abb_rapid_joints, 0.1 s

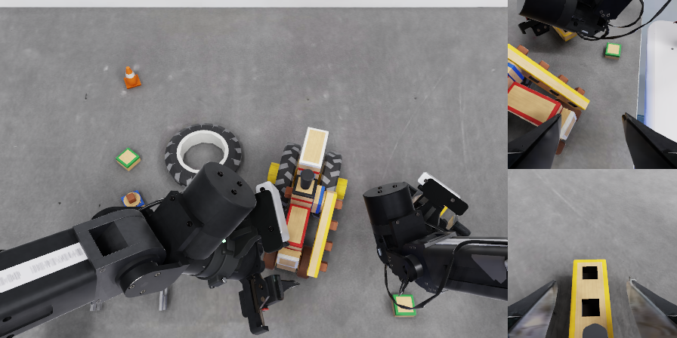R joints 23 97 31 11 53 48, 334 -310 33, 62 -61 -50, -70 -72 0, 58. L joints -55 81 60 -27 16 19, 186 -41 166, 13 -69 -72, -98 -19 0, 51. Camera -3 2 716, 51 0 -86, 1 -100 1
T_ROB_R: MoveAbsJ [22.7,97.4,31.3,11.1,53.1,48.4], vmax, fine, tool0;
T_ROB_R: g_MoveTo 57.5;
T_ROB_L: MoveAbsJ [-54.7,81.5,60.4,-26.9,16.0,18.6], vmax, fine, tool0;
T_ROB_L: g_MoveTo 50.6;

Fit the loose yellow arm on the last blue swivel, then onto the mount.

T_ROB_R: MoveAbsJ [21.2,98.8,31.3,14.5,51.4,46.3], vmax, fine, tool0;
T_ROB_R: g_MoveTo 57.4;
T_ROB_L: g_MoveTo 51.2;
